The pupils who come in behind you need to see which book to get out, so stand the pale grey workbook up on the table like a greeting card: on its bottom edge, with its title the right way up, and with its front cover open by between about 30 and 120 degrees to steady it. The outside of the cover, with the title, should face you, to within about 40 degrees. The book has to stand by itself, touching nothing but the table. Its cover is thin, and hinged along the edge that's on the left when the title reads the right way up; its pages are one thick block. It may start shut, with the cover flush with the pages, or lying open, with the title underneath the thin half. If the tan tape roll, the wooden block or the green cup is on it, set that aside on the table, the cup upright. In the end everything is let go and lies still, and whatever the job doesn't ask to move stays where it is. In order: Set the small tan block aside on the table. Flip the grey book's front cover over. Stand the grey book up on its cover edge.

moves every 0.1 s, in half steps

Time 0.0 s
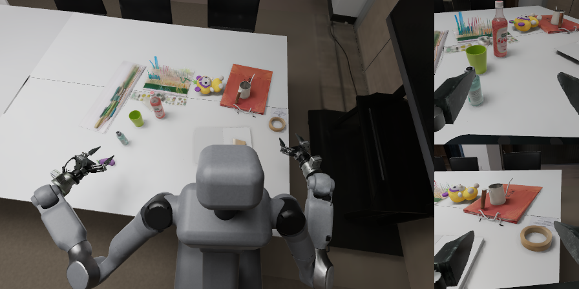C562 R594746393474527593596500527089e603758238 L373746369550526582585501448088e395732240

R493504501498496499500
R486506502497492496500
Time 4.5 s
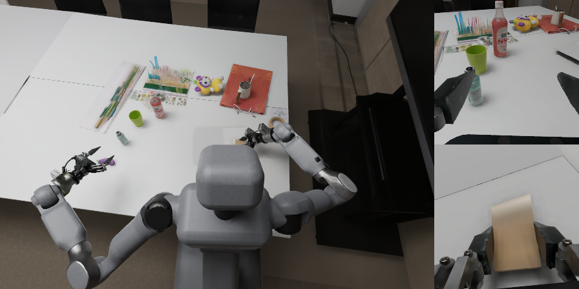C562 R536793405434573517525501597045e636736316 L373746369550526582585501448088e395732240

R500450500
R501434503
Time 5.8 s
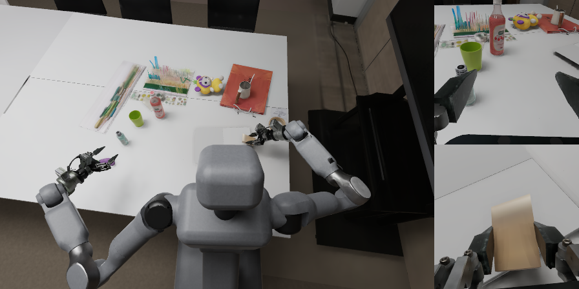C562 R551783407436573525537500593044e644726308 L379747371549529582586495450084e396730237

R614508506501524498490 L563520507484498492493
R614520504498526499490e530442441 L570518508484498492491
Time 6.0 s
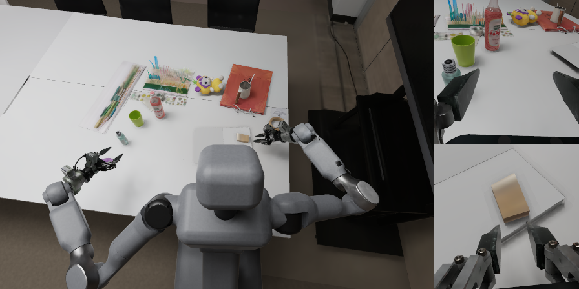C562 R562783408438572531544500590022e647721302 L385749372549532581587489452078e397729235

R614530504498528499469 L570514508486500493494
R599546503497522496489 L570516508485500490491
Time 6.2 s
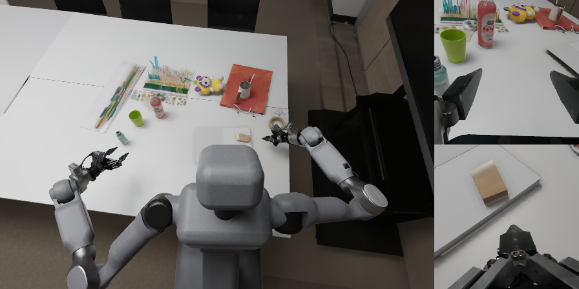C562 R573786409441572536552500585000e649716298 L391751373550535580587484453074e398728234

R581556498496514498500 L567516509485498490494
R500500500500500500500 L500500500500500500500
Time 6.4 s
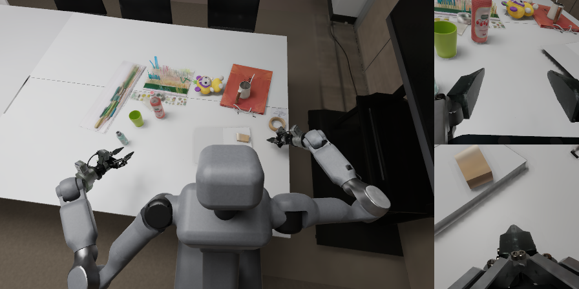C562 R578790409443573538555500583000e650715296 L396752373550536578586480454070e398728234

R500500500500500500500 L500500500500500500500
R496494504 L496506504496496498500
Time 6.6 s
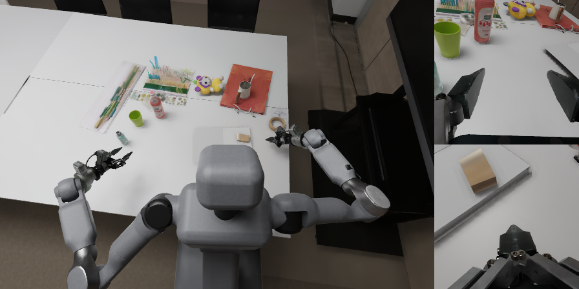C562 R577788409442572538554499584000e650715296 L395752374549537579587480455069e398728234

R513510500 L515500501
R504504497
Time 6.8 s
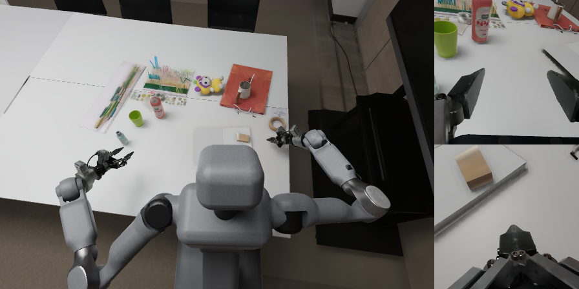C562 R578789410442572538555500584000e650715296 L396752374550537579587479455069e398728234

R501504498
R501504498
R494498499498498499514
R487494500498496499507
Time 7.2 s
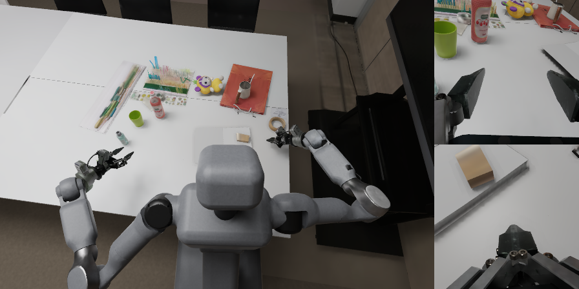C562 R577789409442573537554500584004e650715296 L396752374550537579587479455069e398728234

R468478506500488500517
R454468511499482497512
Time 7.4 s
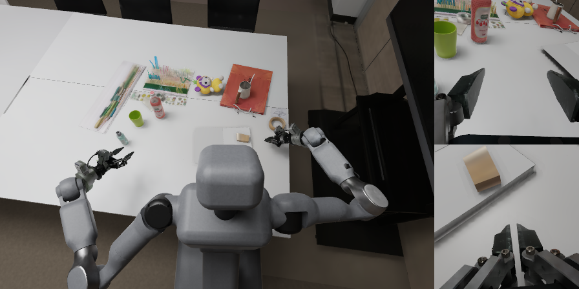C562 R574788409441574533550501587013e649717299 L396752374550537579587479455069e398728234

R440458517499480497529
R429454520501478498523
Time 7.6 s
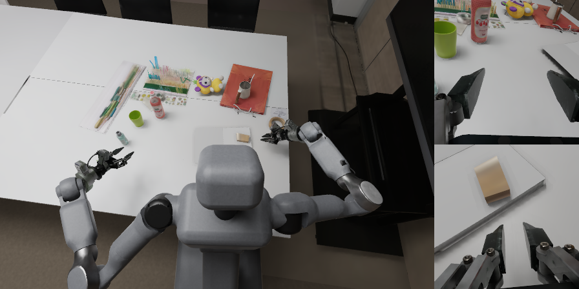C562 R568784410440575528543501590029e647720304 L396752374550537579587479455069e398728234

R420464520501474498533
R416474520499474497522
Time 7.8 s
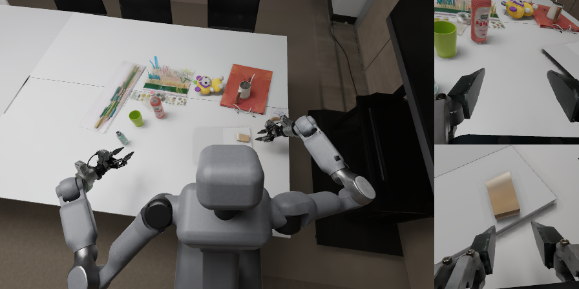C562 R560781411438576522534501594048e644724311 L396752374550537579587479455069e398728234

R421486519499478497525
R428494518501480498515
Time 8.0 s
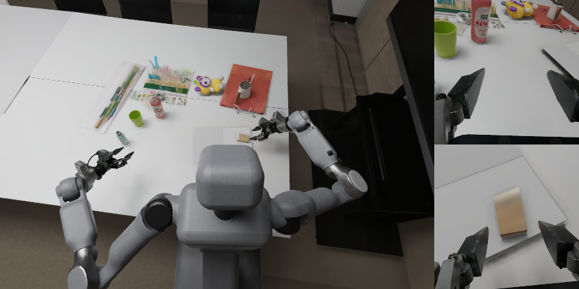C562 R552780413438576517527500596062e640726318 L396752374550537579587479455069e398728234

R452500512498486499513
R467498508498492499507
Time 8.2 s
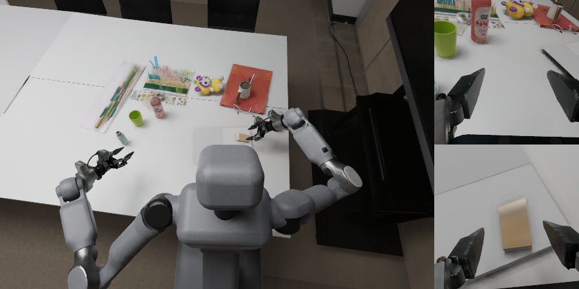C562 R548780414437577514522501597069e638728322 L396752374550537579587479455069e398728234

R487498507
R494498504e501490507
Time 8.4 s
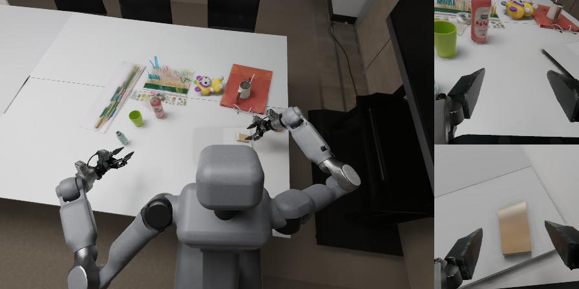C562 R546780414437577513522501598071e637728324 L396752374550537579587479455069e398728234

Re504490502
hold
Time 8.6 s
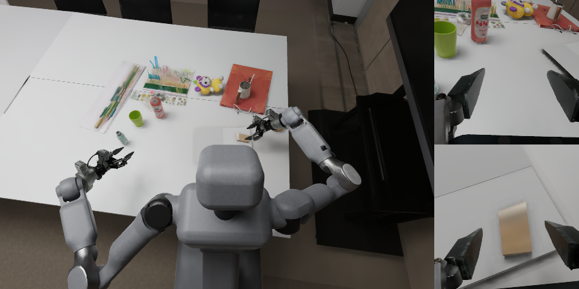C562 R546780414437577513521501598072e637727324 L396752374550537579587479455069e398728234

hold
hold
R491522504502498501500
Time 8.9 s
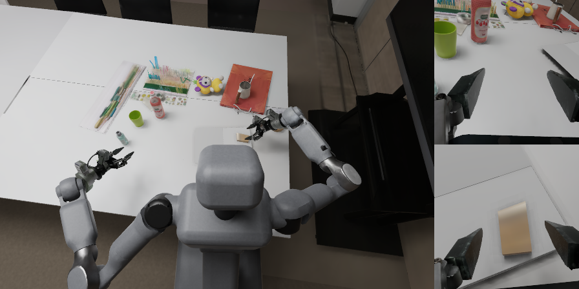C562 R546781415437577513521500598072e637727324 L396752374550537579587479455069e398728234

R479544507
R475554501
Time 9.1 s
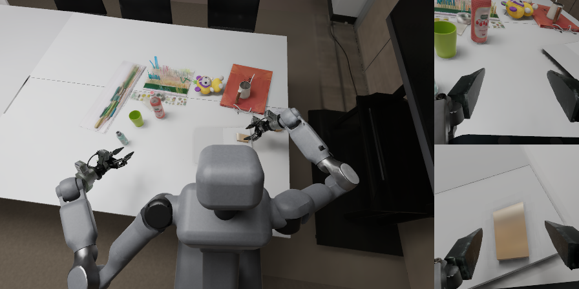C562 R544785416437576514521500598072e636729325 L396752374550537579587479455069e398728234

R479550496
R489542499
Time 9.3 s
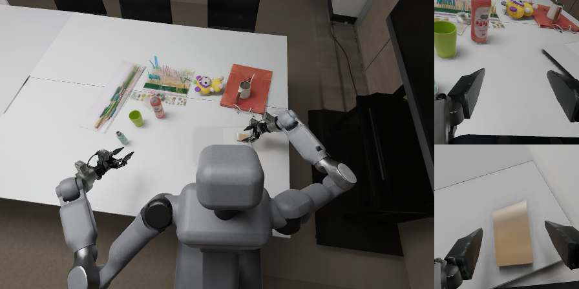C562 R543789416437576514521500598072e635731326 L396752374550537579587479455069e398728234

R493538496
R495530497
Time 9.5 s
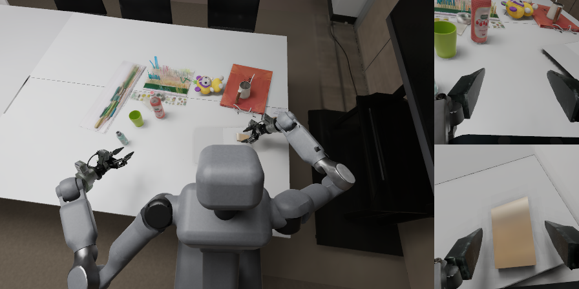C562 R542792416437576513521500598072e634732326 L396752374550537579587479455069e398728234

R496524498
R496514498500500500460
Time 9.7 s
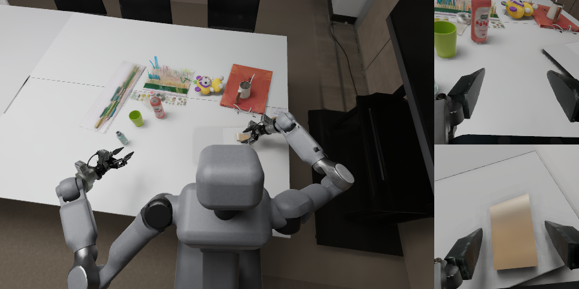C562 R542794416437576513521500598067e634732326 L396752374550537579587479455069e398728234

R497508496500500500460
R497504496500500500460e504492502
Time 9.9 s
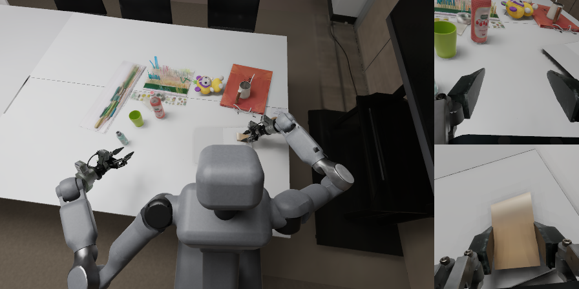C562 R542795416437576514521500598044e634732326 L396752374550537579587479455069e398728234

R496502498500500500460e504492502
R499502497500498500460
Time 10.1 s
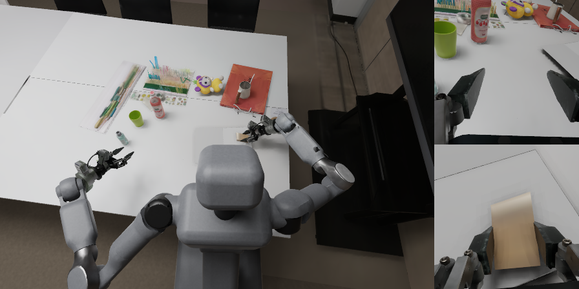C562 R542795416437576514521500598045e634732326 L396752374550537579587479455069e398728234

R499502497500498500460
R501488498
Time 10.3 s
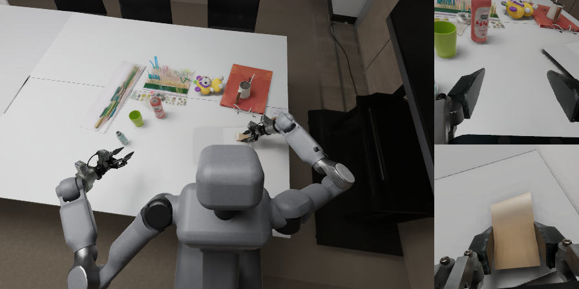C562 R542795415437576513520500598045e634731326 L396752374550537579587479455069e398728234

R500474500
R499450502
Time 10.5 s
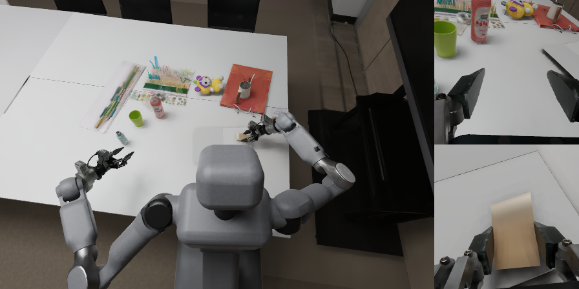C562 R542792415437577513520501598045e635731326 L396752374550537579587479455069e398728234

R498434504
R499452506
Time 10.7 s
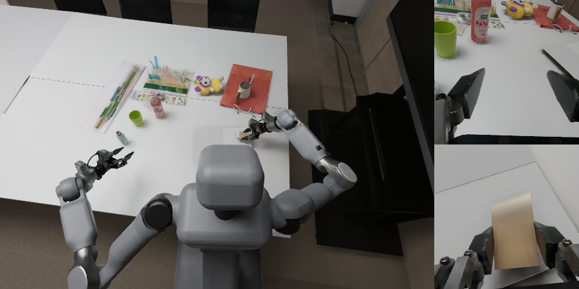C562 R542787415437577513521500598045e635729326 L396752374550537579587479455069e398728234

R498478504
R498496499
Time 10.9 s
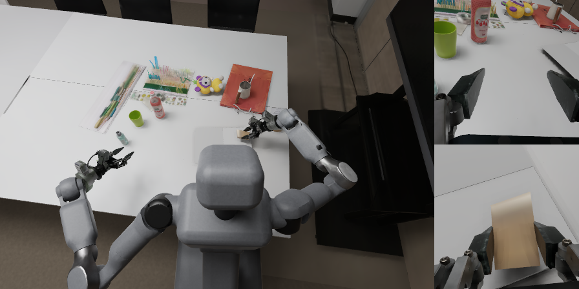C562 R542785416437577513520500598045e635728326 L396752374550537579587479455069e398728234

hold
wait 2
R517496497500504500490 L504502502498498499500
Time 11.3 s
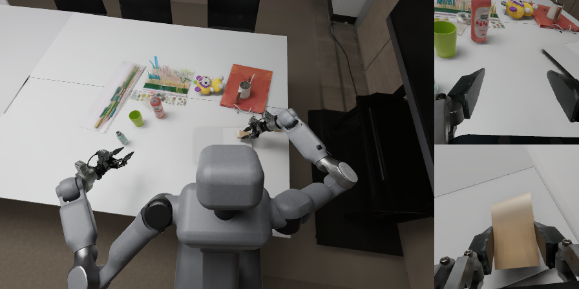C562 R542785415437576513521500598045e636728326 L396752374550537579587479455069e398728234

R534496495500508500490 L510502503
R568496489500518500490 L523506503493498496500
